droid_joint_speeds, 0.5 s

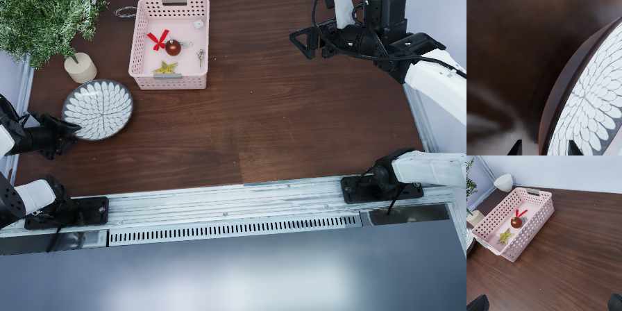R joints 21 64 50 -16 -19 10, 314 -219 241, 65 61 -46, 52 -79 -31, 94. L joints 26 64 21 -30 36 -31, 213 394 37, 48 -42 -77, 61 -48 64, 35. Camera -231 -8 843, 39 -2 -92, -8 -100 -1

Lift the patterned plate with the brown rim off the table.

[0.00, 0.00, 0.00, 0.00, 0.00, 0.00, 0.01, 0.00, 0.01, 0.00, 0.01, -0.01, 0.00, 0.64]
